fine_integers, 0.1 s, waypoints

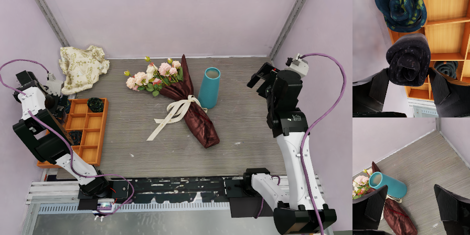R 309 -325 342, 93 -22 -28, -31 -90 -32, 86. L 307 548 127, 34 19 -92, -12 -96 -24, 67. Camera -184 -7 953, 49 0 -87, -1 -100 -1
30931,-32491,34228,-23611,6938,-18448,8600,30691,54792,12651,-28728,2311,-4854,6686

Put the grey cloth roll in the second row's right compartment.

30935,-32500,34261,-23602,6938,-18460,8600,27695,48629,14275,-28553,1993,-5090,2741
